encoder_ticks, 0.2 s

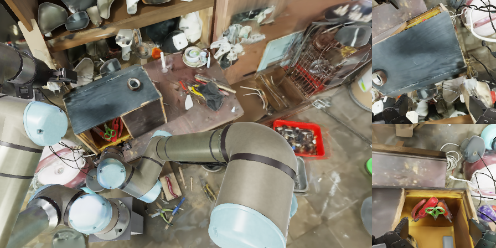R joints 154 -70 116 -171 -114 30, 253 280 137, 59 29 -75, -45 89 -1, 87. L joints 72 -128 112 -103 -82 -16, 367 366 419, 49 0 -87, -1 100 -1, 88. Camera -103 -9 954, 48 -2 -88, -6 -100 -2
3803,1251,3367,105,748,2394,87,2867,595,3325,876,1117,1868,88

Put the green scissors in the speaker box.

done
